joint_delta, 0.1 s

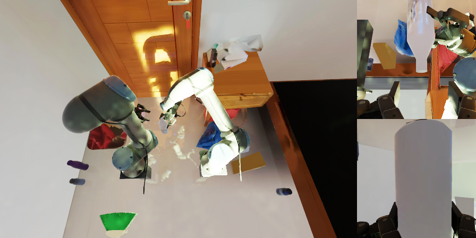R joints -57 -154 -89 -95 151 18, 342 81 274, -85 49 -17, -50 -87 0, 61. L joints -48 -96 -139 -78 53 327, 341 169 460, 0 -82 -58, 100 0 0, 64. Camera -196 -46 1429, 46 0 -89, -4 -100 -2

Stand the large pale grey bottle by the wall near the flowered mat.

R500500500501501500460 L490491493522492490501
